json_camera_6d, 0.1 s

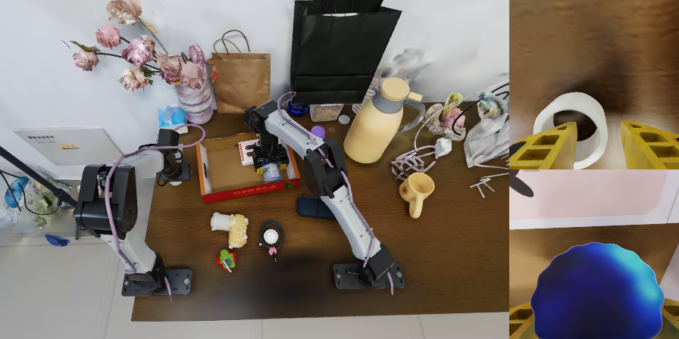R 55 -2 1008, 6 67 74, 98 -16 6, 58. L -264 23 1019, 0 23 97, 100 -7 1, 33. Camera 919, -2 -49 -87
{"right": {"position": [0.055, -0.002, 1.008], "rotation": [-0.161, -0.720, 0.675, 0.985, -0.162, 0.062], "gripper": 0.058}, "left": {"position": [-0.264, 0.023, 1.019], "rotation": [-0.073, -0.971, 0.229, 0.997, -0.072, 0.014], "gripper": 0.033}}

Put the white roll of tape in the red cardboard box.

{"right": {"position": [0.058, 0.003, 1.007], "rotation": [-0.167, -0.705, 0.690, 0.983, -0.171, 0.063], "gripper": 0.054}, "left": {"position": [-0.264, 0.023, 1.019], "rotation": [-0.073, -0.971, 0.229, 0.997, -0.072, 0.014], "gripper": 0.032}}
